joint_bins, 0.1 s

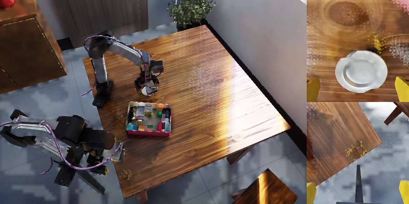R joints 3 74 86 -82 0 0, 255 -215 262, 34 2 -94, 6 -100 0, 93. L joints 19 95 56 -50 3 70, 265 310 43, 4 -4 -100, -78 -62 -1, 86. Camera 495 -430 1084, -14 53 -84, 97 24 -1

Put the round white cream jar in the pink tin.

128 128 128 128 128 128 255 128 129 127 130 128 128 237
